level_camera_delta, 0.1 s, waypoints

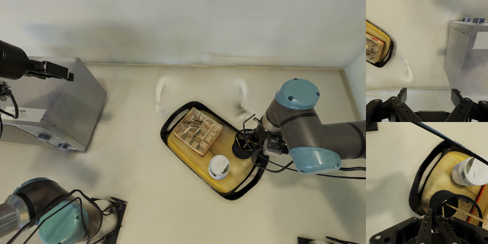R 214 641 228, 0 100 0, -96 0 27, 4. L -396 364 355, 9 89 45, -98 1 17, 87. Camera 781, -9 88 46, 100 10 0

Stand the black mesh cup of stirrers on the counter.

R540493487500500499496
